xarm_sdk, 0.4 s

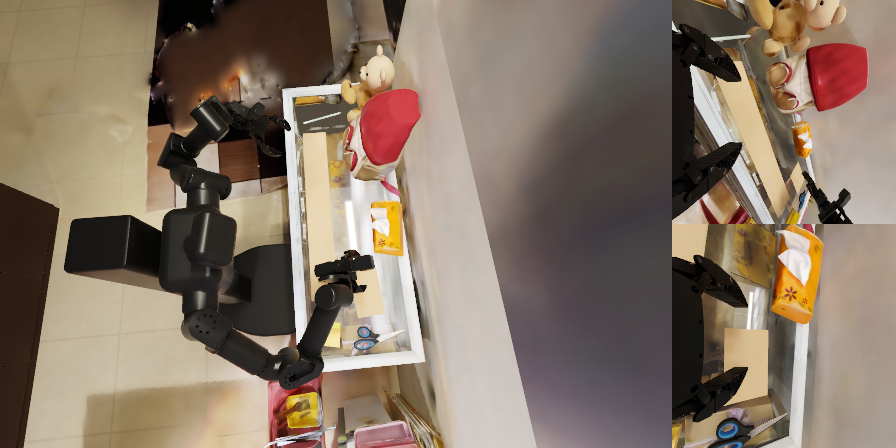R 512 -74 73, 51 4 -86, 8 -100 0, 105. L 265 451 168, 76 -29 -58, -37 -93 -2, 105. Camera 399 -257 1356, 2 29 -96, 100 -9 0
right.set_servo_cartesian([512.4, -73.8, 73.0, -179.7, -30.5, 4.5])
right.set_gripper_position(850)
left.set_servo_cartesian([265.4, 450.5, 167.9, -178.1, -54.3, -23.3])
left.set_gripper_position(850)

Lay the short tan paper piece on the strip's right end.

right.set_servo_cartesian([516.3, -62.0, 65.1, -180.0, -27.0, 4.2])
